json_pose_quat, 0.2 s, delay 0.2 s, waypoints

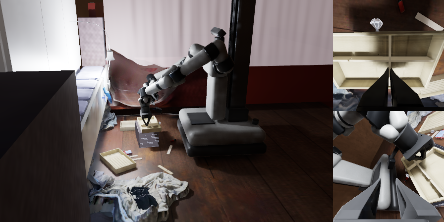R 359 -195 252, -28 93 -22, 55 -3 -84, 37. L 427 -90 133, -6 -1 -100, -11 99 0, 3. Camera 514 1790 913, -11 -93 -34, -99 12 0
{"right": {"position": [0.359, -0.195, 0.252], "rotation": [0.619, -0.714, -0.317, -0.078], "gripper": 0.037}, "left": {"position": [0.427, -0.090, 0.133], "rotation": [0.030, 0.057, -0.998, 0.002], "gripper": 0.003}}

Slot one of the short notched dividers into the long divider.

{"right": {"rotation": [0.617, -0.713, -0.322, -0.082], "gripper": 0.038}, "left": {"position": [0.425, -0.092, 0.131], "rotation": [0.031, 0.061, -0.998, 0.006], "gripper": 0.038}}
